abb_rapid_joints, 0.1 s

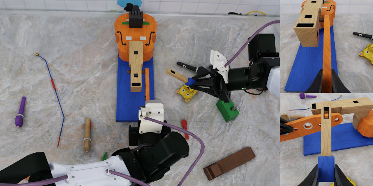R joints 1 111 80 -40 -61 -68, 404 -152 137, 15 87 -47, 99 -17 0, 19. L joints -63 112 62 10 -57 -35, 332 -27 105, 94 2 -35, 2 -100 0, 9. Camera 1 8 841, 47 -2 -88, 1 -100 2
T_ROB_R: MoveAbsJ [1.2,111.2,80.1,-40.0,-60.7,-68.2], vmax, fine, tool0;
T_ROB_R: g_MoveTo 18.5;
T_ROB_L: MoveAbsJ [-63.3,111.6,61.6,10.2,-56.9,-35.0], vmax, fine, tool0;
T_ROB_L: g_MoveTo 9.1;

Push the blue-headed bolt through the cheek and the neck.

T_ROB_R: g_MoveTo 0.0;
T_ROB_L: MoveAbsJ [-63.2,111.0,61.2,10.9,-56.7,-34.1], vmax, fine, tool0;
T_ROB_L: g_MoveTo 0.0;
